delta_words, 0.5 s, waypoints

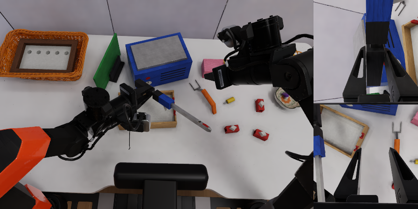R 156 519 324, -43 79 43, 85 20 48, 35. L -11 594 310, 74 27 62, 1 91 -40, 22. Camera 744, 2 91 41, 100 -2 0

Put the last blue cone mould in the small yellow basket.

R left 65 down 5 near 35 tipnear 2 ccw 8 tipleft 2 open 1 L left 1 away 1 tipaway 0 close 22
